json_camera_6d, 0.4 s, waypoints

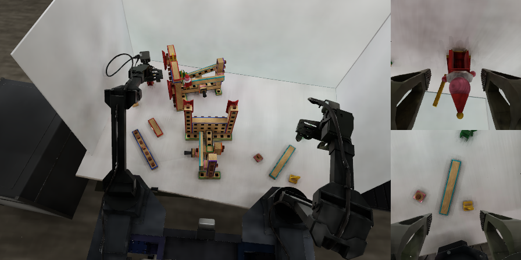R 412 46 843, 6 36 93, 91 36 -20, 66. L -242 -267 1244, -7 2 100, -99 10 -7, 64. Camera 996, 1 -50 -87
{"right": {"position": [0.412, 0.046, 0.843], "rotation": [0.412, -0.859, 0.305, 0.909, 0.365, -0.201], "gripper": 0.066}, "left": {"position": [-0.242, -0.267, 1.244], "rotation": [0.096, 0.995, -0.009, -0.993, 0.095, -0.067], "gripper": 0.064}}

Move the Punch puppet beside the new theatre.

{"right": {"position": [0.412, 0.031, 0.840], "rotation": [0.394, -0.876, 0.276, 0.917, 0.355, -0.184], "gripper": 0.067}, "left": {"position": [-0.244, -0.285, 1.242], "rotation": [0.107, 0.994, 0.036, -0.992, 0.109, -0.064], "gripper": 0.064}}
